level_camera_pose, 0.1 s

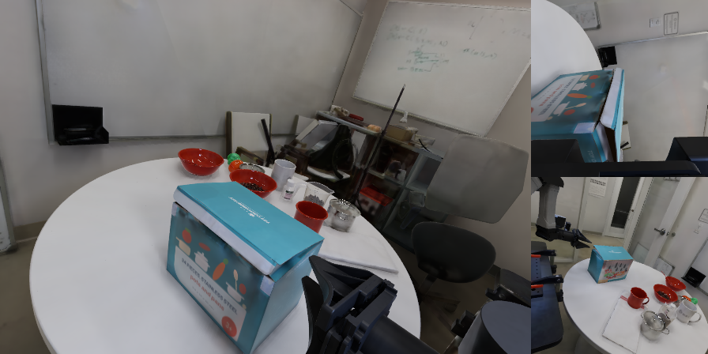R 119 220 246, -68 12 72, 1 -99 17, 29. Camera 419, 10 40 91, 97 -24 0
R530555312432512572501401517029

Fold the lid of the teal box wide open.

R529557313431513572498401515028
